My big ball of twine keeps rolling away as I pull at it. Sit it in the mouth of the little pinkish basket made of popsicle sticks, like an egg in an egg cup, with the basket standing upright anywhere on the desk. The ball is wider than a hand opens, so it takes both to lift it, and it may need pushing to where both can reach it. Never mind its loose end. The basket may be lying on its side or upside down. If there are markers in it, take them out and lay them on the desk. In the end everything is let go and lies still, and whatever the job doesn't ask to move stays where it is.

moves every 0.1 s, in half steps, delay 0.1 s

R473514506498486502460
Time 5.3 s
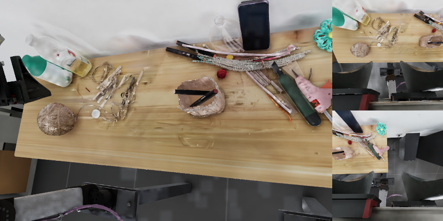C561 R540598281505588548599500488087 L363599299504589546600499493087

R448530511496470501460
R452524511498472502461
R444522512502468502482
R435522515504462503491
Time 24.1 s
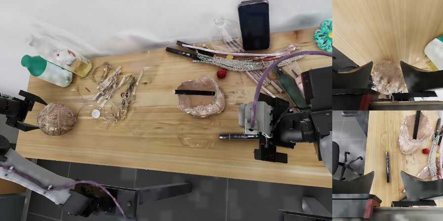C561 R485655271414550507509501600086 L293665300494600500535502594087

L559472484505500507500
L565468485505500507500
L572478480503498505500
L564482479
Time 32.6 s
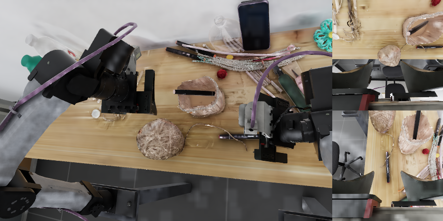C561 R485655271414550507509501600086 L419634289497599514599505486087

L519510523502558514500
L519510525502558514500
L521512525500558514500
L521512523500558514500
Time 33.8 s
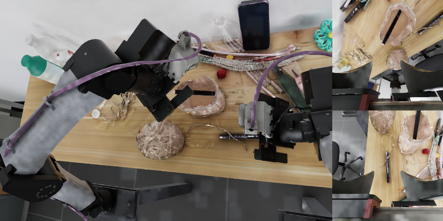C561 R485655271414550507509501600086 L435634295502598518554514417087

L526526518499558510500
L524526515499558510500
L520522513499542508500
L520524513499540506500
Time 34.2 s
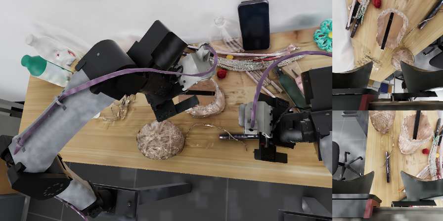C561 R485655271414550507509501600086 L438636296503598518530516406087

L520524513499536506500
L521526511499538506500
L521528511497538506500
L521530511497538506500
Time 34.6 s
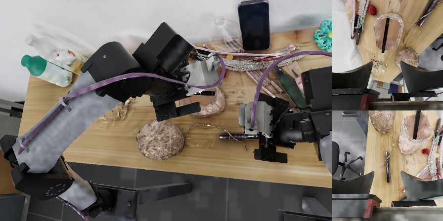C561 R485655271414550507509501600086 L441636297505598518513517402087

L519530509497538508500
L515528508497530506500
L511526506495520505500
L507524505495512503500
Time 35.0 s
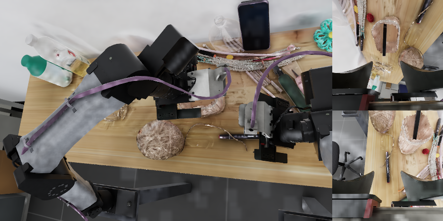C561 R485655271414550507509501600086 L443637298506598518497518402087

L505524505495506503500
L503522505495504503500
L503522505495504503500
L503518505
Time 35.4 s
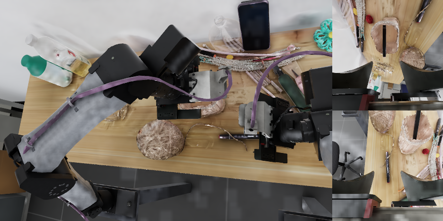C561 R485655271414550507509501600086 L444639298506598516494517402087

L503510505
L501502504
L501498504
hold
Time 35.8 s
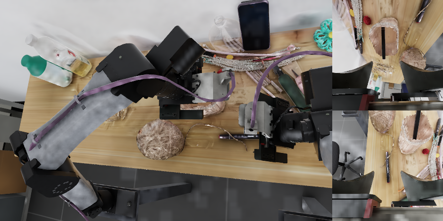C561 R485655271414550507509501600086 L444641298505599515492515401087

hold
hold
hold
hold
L500500500500498500460
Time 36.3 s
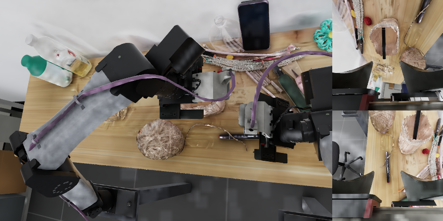C561 R485655271414550507509501600086 L444640298505599515492516402087

L500500500500498500460
L501516506500498500462
L502532512500498500484
L502548514500498502491
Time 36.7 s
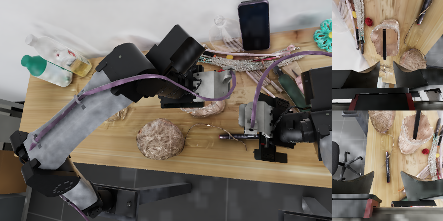C561 R485655271414550507509501600086 L446641299507598516492517402036

L492560511495498505500
L485564506495498509500
L481558503495498509500
L482548501495498507500
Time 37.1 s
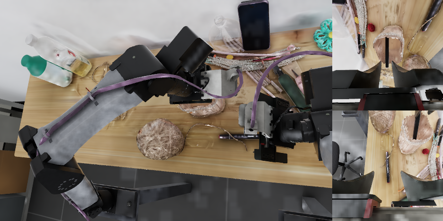C561 R485655271414550507509501600086 L448647302508598517493518402032

L480534501495498507500
L480532501495498505500
L480532501495498505500
L480534497495498507500
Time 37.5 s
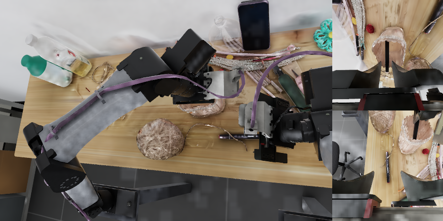C561 R485655271414550507509501600086 L448651302508598517493518402032

L482534498495498507500
L482536498495498505500
L480536497495498505500
L478528495495498507500
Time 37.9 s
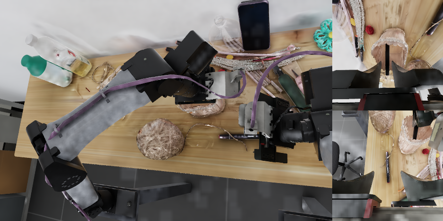C561 R485655271414550507509501600086 L449654303508598517493518402032

L480522495495498507500
L480518495495500505500
L480516497495500505500
L480516495497498506500
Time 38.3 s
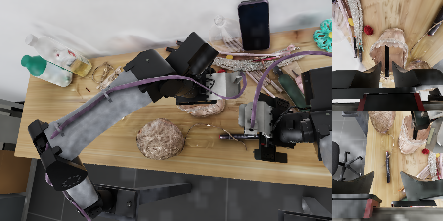C561 R485655271414550507509501600086 L448655303508598517493517402032

L480514495497498506500
L484510498
L492502501
L494500501
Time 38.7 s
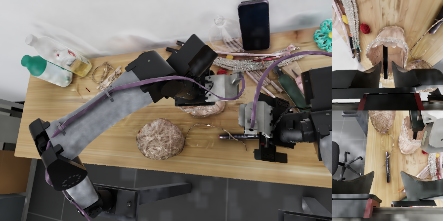C561 R485655271414550507509501600086 L447657302506599515493516402032

hold
hold
hold
L500496502
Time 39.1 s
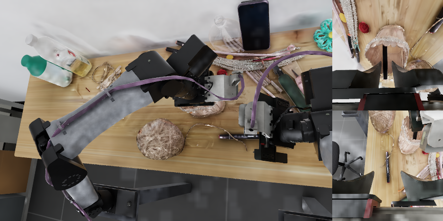C561 R485655271414550507509501600086 L446658302505599515493515401032

L500496502
L500496502
L500496502
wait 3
L502496500500500500468
L502496500500500500468
L502496500500500498487
L502496500500500498487
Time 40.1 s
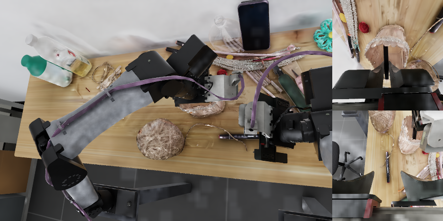C561 R485655271414550507509501600086 L446658302505599515493515401013

L502498500500500500487
L494476499501500496490
L488456500
L476422499500502484490
L472392500502504472490
L466382497500508458490
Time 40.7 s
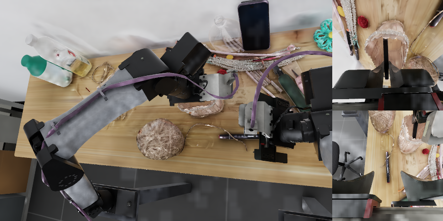C561 R485655271414550507509501600086 L443653303506599514494515401013

L461396489497510451490
L453436489491508450490
L450464493489504450490
L444490498485498451490
